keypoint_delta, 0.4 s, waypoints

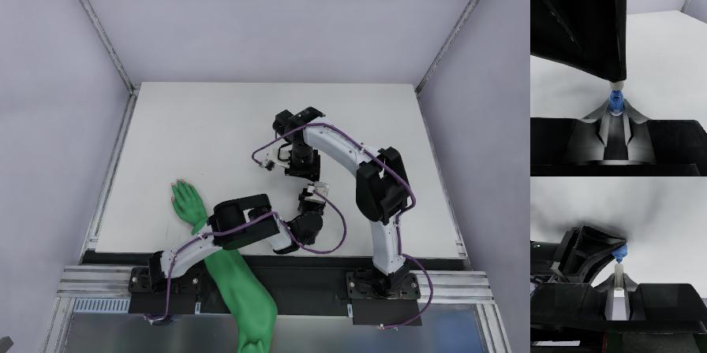R 141 835 471, 8 100 -4, 10 3 99, 15. L 148 907 470, 22 3 98, 98 3 -22, 21. Camera 933, -1 87 49, 100 1 0

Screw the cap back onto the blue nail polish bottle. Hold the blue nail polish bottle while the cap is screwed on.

R497500498505501517502499486 L500500500480499505520501496
